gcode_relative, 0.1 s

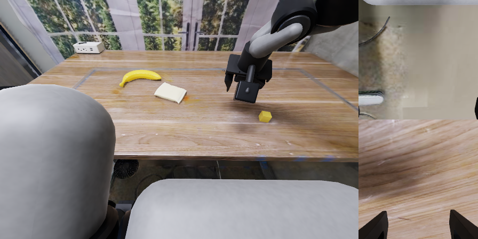R 400 -115 70, 28 -7 -96, 31 95 2, 48. L 105 272 -377, -3 1 -100, -100 -1 3, 89. Base. Camera 64 61 289, 69 0 -73, 1 -100 1

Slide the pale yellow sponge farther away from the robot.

T1 G91 G1 X8.8 Y25.5 Z-1.1 A0.3 B0.6 C-0.8 S49.2
